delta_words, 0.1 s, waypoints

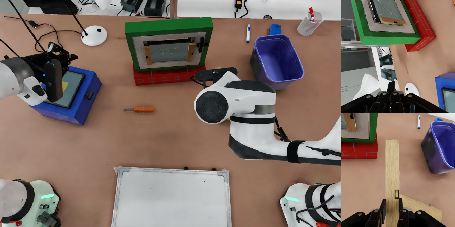R 185 697 349, 28 83 49, 95 -30 -5, 24. L -322 584 442, 38 57 73, -26 82 -50, 0. Camera 927, 1 93 38, 100 -1 0

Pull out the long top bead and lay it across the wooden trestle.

R right 13 down 26 near 9 tipnear 5 cw 7 tipleft 7 close 24 L right 0 tipaway 0 close 1
